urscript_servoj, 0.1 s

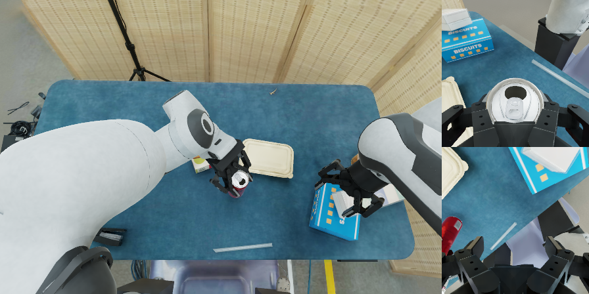R joints -5 -13 -7 -141 12 106 -18, 354 -274 230, -31 29 -90, -69 -72 0, 83. L joints -16 16 -3 -127 -50 114 96, 397 -47 142, -44 -60 -67, -80 60 -1, 53. Camera 209 17 840, 40 1 -92, 9 -100 2
servoj([-0.0957, -0.2291, -0.1140, -2.4588, 0.2093, 1.8478, -0.3155]) # right
rq_move(7) # right
servoj([-0.2749, 0.2711, -0.0530, -2.2239, -0.8757, 1.9903, 1.6829]) # left
rq_move(96) # left

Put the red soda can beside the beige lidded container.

rq_move(6) # right
servoj([-0.3067, 0.3717, -0.0775, -2.0943, -0.8322, 1.9616, 1.6509]) # left
